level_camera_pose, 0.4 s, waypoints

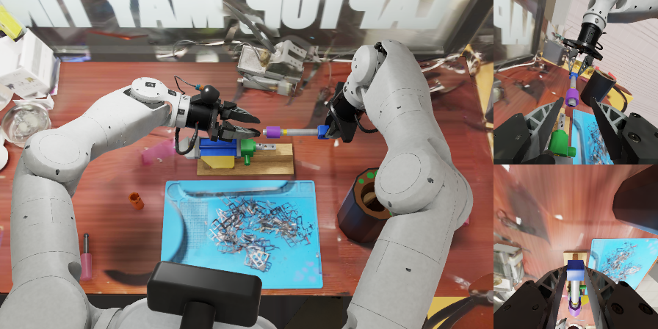R 193 963 528, -27 96 -1, 1 -1 -100, 26. L 21 940 531, 97 24 -9, 1 -40 -92, 51. Camera 1121, 0 91 42, 100 0 0
R548741382473596499501499400026 L505735383597524491501460408051

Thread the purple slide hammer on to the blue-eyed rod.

R548741382473596499501499400000 L506731382595531489502461408052
